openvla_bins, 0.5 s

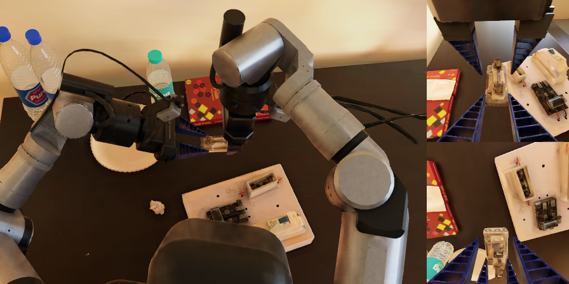R 34 -2 967, -4 49 87, 4 87 -49, 54. L -19 2 971, 90 19 39, 3 87 -49, 36. Camera 994, 0 -49 -87

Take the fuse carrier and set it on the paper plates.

144 118 113 129 130 128 197 112 119 111 128 128 128 0
